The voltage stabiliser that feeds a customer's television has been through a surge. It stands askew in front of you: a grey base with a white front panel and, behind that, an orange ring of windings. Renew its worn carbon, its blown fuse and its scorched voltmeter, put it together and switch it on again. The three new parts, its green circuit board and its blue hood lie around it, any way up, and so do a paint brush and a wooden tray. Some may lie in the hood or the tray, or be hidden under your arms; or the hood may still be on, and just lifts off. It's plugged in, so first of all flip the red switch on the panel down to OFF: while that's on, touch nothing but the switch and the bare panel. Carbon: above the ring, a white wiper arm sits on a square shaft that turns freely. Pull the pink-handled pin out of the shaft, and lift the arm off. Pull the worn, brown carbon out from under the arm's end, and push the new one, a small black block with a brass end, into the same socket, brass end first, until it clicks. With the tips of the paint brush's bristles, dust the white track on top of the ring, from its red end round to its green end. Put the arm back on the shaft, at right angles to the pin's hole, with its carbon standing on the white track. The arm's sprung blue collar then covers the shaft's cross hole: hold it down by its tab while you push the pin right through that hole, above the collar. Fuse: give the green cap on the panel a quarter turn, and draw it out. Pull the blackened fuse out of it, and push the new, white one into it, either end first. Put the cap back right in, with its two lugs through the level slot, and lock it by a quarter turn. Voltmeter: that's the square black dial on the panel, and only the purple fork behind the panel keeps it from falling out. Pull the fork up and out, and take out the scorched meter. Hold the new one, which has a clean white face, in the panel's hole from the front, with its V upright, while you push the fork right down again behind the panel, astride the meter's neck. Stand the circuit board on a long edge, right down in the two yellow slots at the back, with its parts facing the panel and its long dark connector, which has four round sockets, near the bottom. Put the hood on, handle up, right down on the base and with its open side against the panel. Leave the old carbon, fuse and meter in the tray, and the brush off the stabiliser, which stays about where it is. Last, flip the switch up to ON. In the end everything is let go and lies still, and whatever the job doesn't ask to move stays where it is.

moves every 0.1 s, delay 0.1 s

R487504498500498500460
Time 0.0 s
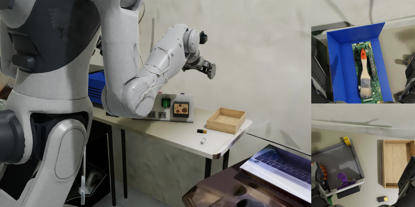C519 R545559523537560571588502452121e481551416 L452551593560557556569497428121e370547503

R475508496499497500460
R465512494499496501460
R463512494499495501460
R463514493499495501460
R476509496499497500473
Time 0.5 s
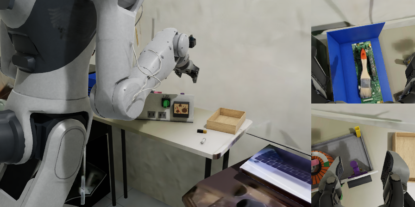C519 R531563520533560573591501458047e474549409 L452551593560557556569497428121e370547503

R475509495499497500489
R470509495500496500500
R462513494499495501500
R474509495499497501500
R474509495499497501500
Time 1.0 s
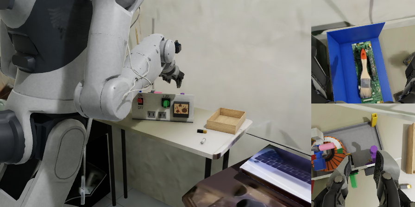C519 R517568518528562574593501464037e468546401 L452551593560557556569497428121e370547503

R470510495499496500500
R463513494499495501500
R475508495499497501500
R475508494499497501500
R473508495499496500500
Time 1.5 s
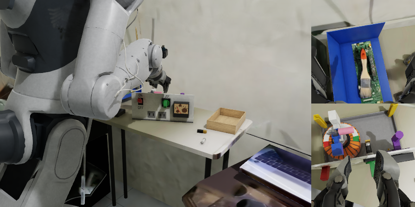C519 R505572516524562575595501469037e463542395 L452551593560557556569497428121e370547503

R471511494499496501500
R477508496500497501500
R484506496
R487506497499498500500
R489505497
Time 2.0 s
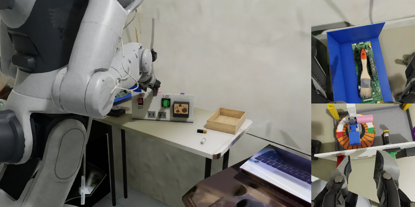C519 R495575514520563575596501474037e461539391 L452551593560557556569497428121e370547503

R490504498
R491504498499499500500
R492504498
R492504498
R492504498500498500500
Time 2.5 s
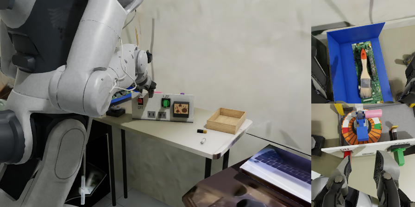C519 R491576514519563575597501475037e460538390 L452551593560557556569497428121e370547503

R492504498
R496503498
R498502499
hold
hold
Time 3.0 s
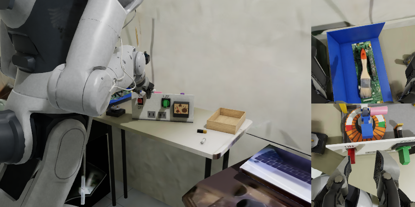C519 R489577513518563576597501476037e460538389 L452551593560557556569497428121e370547503

R501507505
R502513510
R502508509
R500508504
R500511502
R500511500
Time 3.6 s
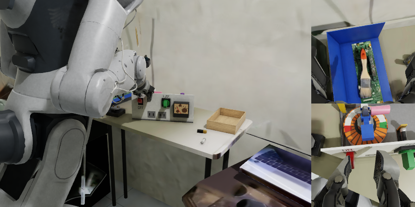C519 R489582516518563576597501477037e460539391 L452551593560557556569497428121e370547503

R501509500
R500509500
R500509499
R500509499
R501506499
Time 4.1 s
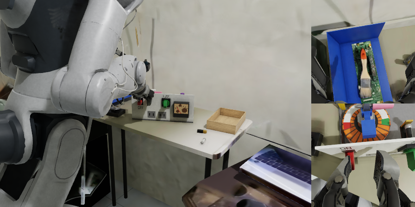C519 R489586516518563576597501477037e461540391 L452551593560557556569497428121e370547503

R501507499
R501507500
R501507500
R501504499
R501504499
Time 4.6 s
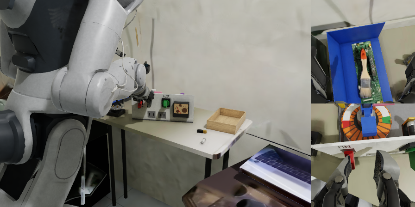C519 R489587516518563576597501477037e461539391 L452551593560557556569497428121e371547504

R501504499
R501504499
R501504499
R501504499
R501504499
R501504499
R501504499
R501504499
R501504499
R501504499
R501504499
R500501494 L510499494498506505460
R499497489 L520498489496511509460
R498497479 L528494486496514510460
R497498473 L529495485496515511460
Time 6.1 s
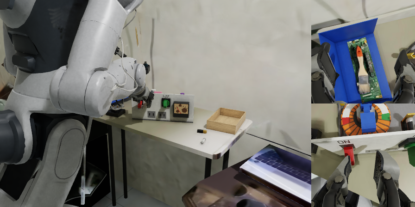C519 R489586513518563576597501476037e460538389 L458551589560567545560500420079e374546511

R497501480 L529497480497514511471e513494538
R498501492 L528498477497513510485e511492535
L523500479497511508500
L522501479498509507500
L523502475497509507500e485474558
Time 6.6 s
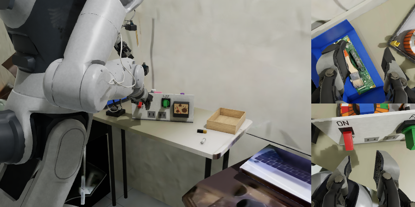C519 R488587508518563575597501477037e460534384 L471551578556578528542502409050e380542528

L523504473498511509500e489467563
L513502487501507507500
L514501486500507506500
L519503478497509507500e514474533
L524503473498511508500
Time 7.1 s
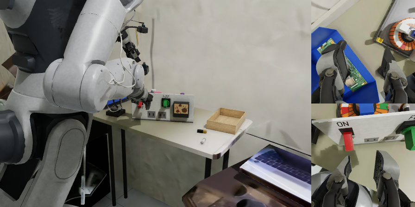C519 R488587508518563575597501477037e460534384 L481553566549586515528501404050e380531548

L515501487500506505500
L515501484499506505500e518480519
L519503477497508507500e524473522
L524503474498511509500
L515501486499506505500
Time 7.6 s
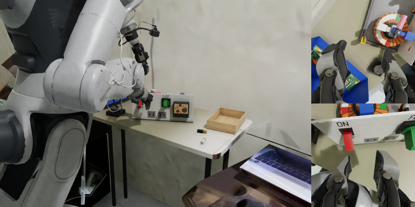C519 R488587508518563575597501477037e460534384 L490554556540592505513500401050e390521558

L513506484499507505500
L515514478497509508500e526483505
L518514475497510508500e530481504
L513518482498509507500
L509522484498509507500
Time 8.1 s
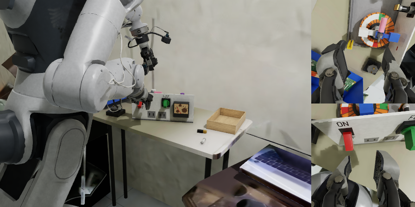C519 R488587508518563575597501477037e460534384 L497560546530595496499496400050e402514560

L506523485498507507500e518491499
L505518488498505505500e515486502
L503510495500504503500
L502509496500503503500
L503509494499503502500
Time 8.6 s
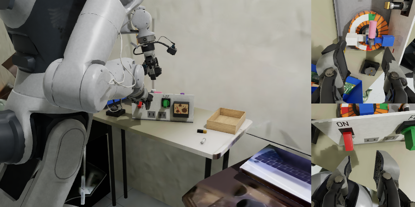C519 R488587508518563575597501477037e460534384 L499568541521597491490493401050e409510559

L502509494499503502500e508486504
L501508495499502502500e507482507
L500506501501502502500
L501506500
L502506497499502501500
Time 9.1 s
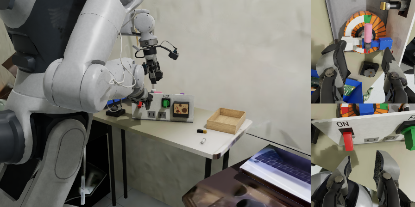C519 R488587508518563575597501477037e460534384 L500572538518598489486491401050e412506560

L501506496499502502500e508488502
L500504497e506487503
L500500502
hold
hold
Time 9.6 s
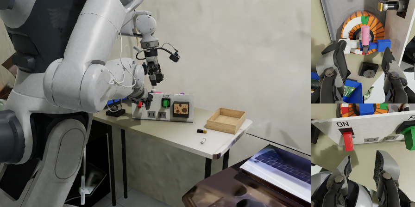C519 R488587508518563575597501476037e460534384 L500573537516598488485490402050e414504560

hold
L503509499500500500481
L504515498500500500481
L502515497500500501487
L501512498
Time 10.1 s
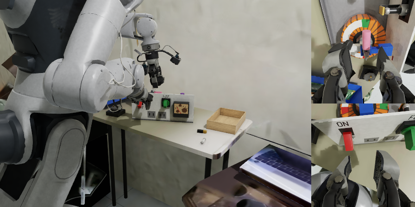C519 R488587508518563575597501476037e460534384 L501577537516598488485490402032e415504559

L502511498e505495500
L501511498e505493500
L500506501
L500505500
L501506499
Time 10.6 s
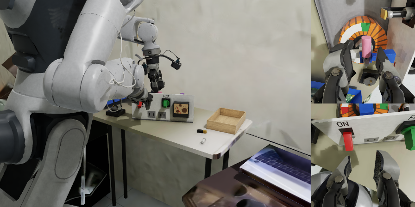C519 R488587508518563575597501476037e460534384 L502581537516598488485490402031e417504558

L501508498
L501508498
L500505498
L500502499e502496501
L500501499500500500469e502496501
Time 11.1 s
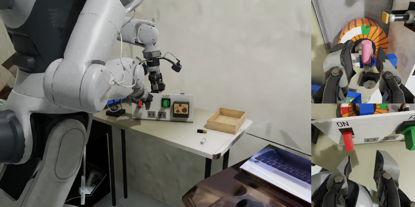C519 R488587508518563575597501476037e460534384 L502584536516598487485490402031e418505557

L500500501500500500469
L500500500500500500481
L500500499500501500487
L500500500500501500487
L499501500500500500487
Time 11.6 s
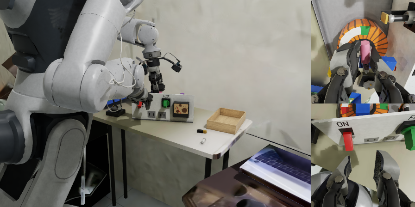C519 R488587508518563575597501476037e460534384 L502583536516598488485490402013e418504558

hold
hold
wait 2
L503501500
L507500499
L510500499
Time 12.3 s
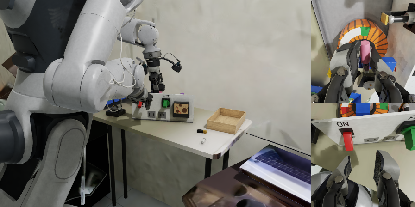C519 R488587508518563575597501476037e460534384 L503584536516598488486490402013e419504557

L510500499
L510500498
L510499498
L511499498
L512499498
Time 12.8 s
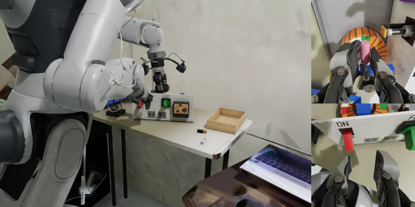C519 R488587508518563575597501476037e460534384 L508584535516598488486490402013e423503554

L510488498
L507477499
L505469499
L502469499e501480508
L501481500e501485506
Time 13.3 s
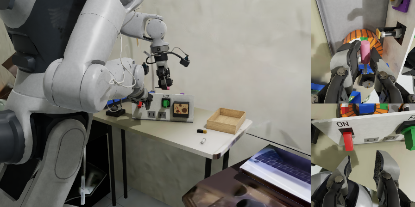C519 R488587508518563575597501476037e460534384 L511574534515598487486489402013e425500554

L501492502
hold
hold
hold
L501499499e501499500
L503499496498500499490e500499500
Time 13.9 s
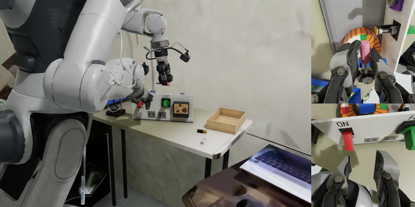C519 R488587508518563575597501476037e460534384 L511572535516598488486490402013e425497555

L505498492496499498490e500499500
L508496488494498496490e499499501
L510495484492497495490e498499502
L511493482490496494490e497499503
L513491480489495493490e497499503
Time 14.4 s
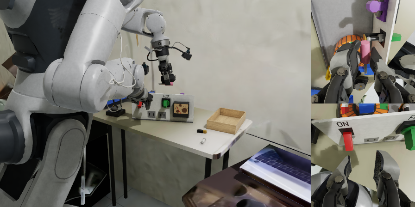C519 R488587508518563575597501476037e460534384 L515570528524594476489478403013e425496556

L515488479488494492490e496499503
L517485478486493492490e496499503
L518482479485491492490e496498504
L520480481484490492490e496498504
L521477483483488491490e495498504
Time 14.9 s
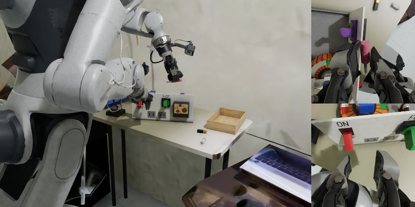C519 R488587508518563575597501476037e460534384 L524562516541581458498454411013e423496558

L522475488483486491490e494498505
L521474492483485492490e494498505
L521474497483483493490e494498505
L521475504483481495490e494498505
L519477510483480496490e493497505
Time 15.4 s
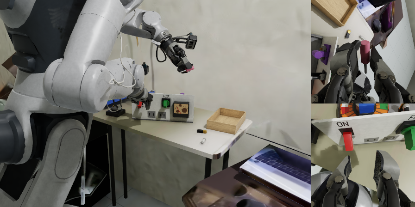C519 R488587508518563575597501476037e460534384 L535549513565558452514428432013e420495560

L518479517484478496490e493497506
L515484523485477498490e492497506
L511490528485476501490e493498505
L507495532485475503490e492497505
L502501535486475504490e492497505
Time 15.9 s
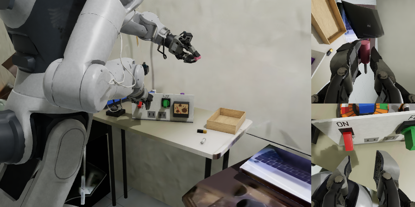C519 R488587508518563575597501476037e460534384 L543542525584546470536413467013e416494563

L497508537488475506490e492497505
L490515539489475509490e492497505
L484519537490475510490e492497505
L478524536491476512490e492497505
L472528531492477514490e492497504
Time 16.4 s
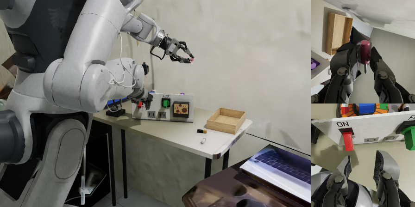C519 R488587508518563575597501476037e460534384 L537550544582557499557418506013e412492565

L466530529493478515490e492497504
L461531523493480517490e492497504
L456531520494482518490e492498504
L454529515494483518490e492497504
L451528511495485519490e493497504
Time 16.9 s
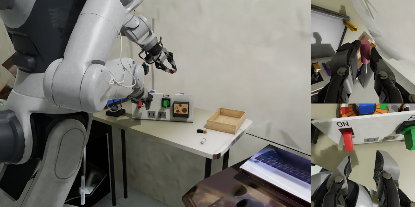C519 R488587508518563575597501476037e460534384 L517566556557580518571441539013e408491567

L449525507496487519490e493497503
L449521504496488518490e493498503
L449518501496490518490e493498503
L451514499496492518490e494498503
L454511497497493517490e495498502
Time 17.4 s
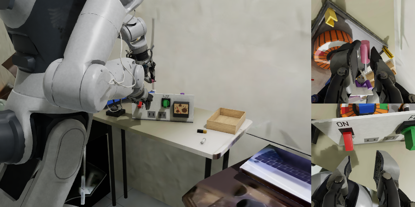C519 R488587508518563575597501476037e460534384 L490577558523595519576470557013e405490569

L457508496497494516490e495498502
L461506495497496514490e495498502
L466503496498497512490e496498502
L470502495498497511490e497499501
L475500496498498509490e497499501
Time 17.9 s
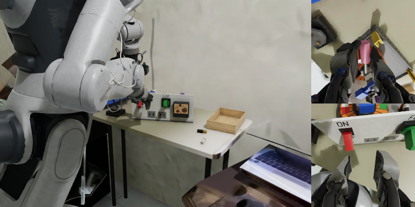C519 R488587508518563575597501476037e460534384 L471580555497599515576492564013e403489570

L480500497499499507490e498499501
L486500498499499505490e499499501
L492500498499500503490e500500500
L497499500e500500500
hold
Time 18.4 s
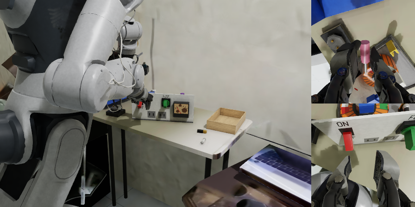C519 R488587508518563575597501476037e460534384 L465580554489598514576499565013e402490570

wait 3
L501513500
L501526500
L498537499
L498538499e512510493
L498534498e513507493
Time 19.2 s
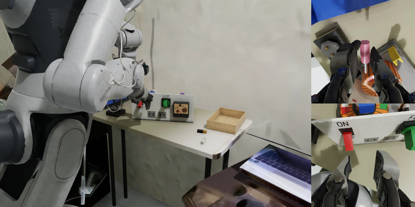C519 R488587508518563575597501476037e460534384 L465592554489599513576500565013e404494568

L499521501
L500517501
L500518500
L499518499
L499514498
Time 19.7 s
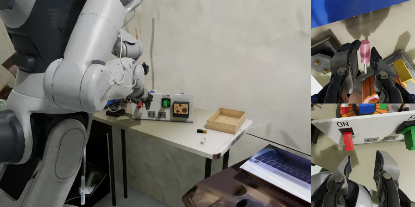C519 R488587508518563575597501476037e460534384 L465601555489598514576499565013e407497566

L500511499
L500508499
L500507499
L500508499
L500509499
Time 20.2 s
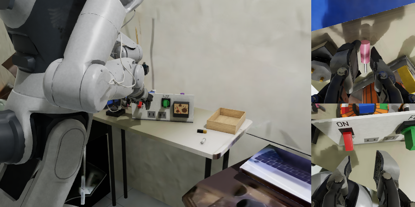C519 R488587508518563575597501476037e460534384 L465605555489598514576499565013e408499565

L499509499
L500506499
L500503499
hold
L500501499500500500515
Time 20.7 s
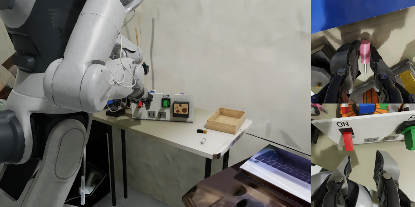C519 R488587508518563575597501476037e460534384 L465607555489598514576499565013e408501564

L500501499500500500515
L500501499500500500513
hold
hold
hold
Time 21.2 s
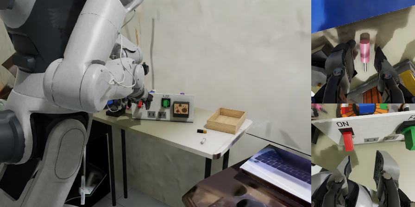C519 R488587508518563575597501476037e461534384 L465607554489598514576500565027e408500565

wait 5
R501490501502496505500 L501487501500501500530
R502480503504491510500 L503474501500502500530
R508472503505490511500 L503466515500510500520
R510470504506489511500 L500466527500517499505
R510470504506489511500 L492473531500519499500
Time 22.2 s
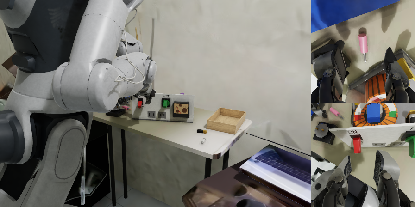C519 R487577509494559581598521492037e467535383 L465596559491598515584500554056e405494568

R510471504506489511500 L486479524500519500500
R510471504506489511500 L480485518500519500500
R510472504505489510500 L478488514500519500500
R510473504505489510500 L476490512499519500500e478475507
R509473504505488511500 L477491511499520500500e481472506
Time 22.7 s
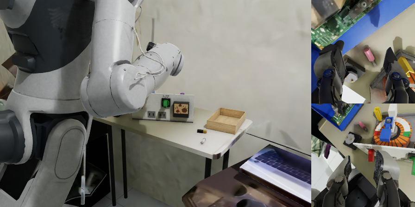C519 R489562511465545582589542515037e481538387 L456589567497599515598500522057e393485573

R510474504505488511500 L477490513501520501500
R510474505505489511500 L479492511500519501500
R509474505505489511500 L482494508499520500500
R509474504505489511500 L483495508499519500500e495469500
R508476504505489511500 L485495507500518501500e504464498
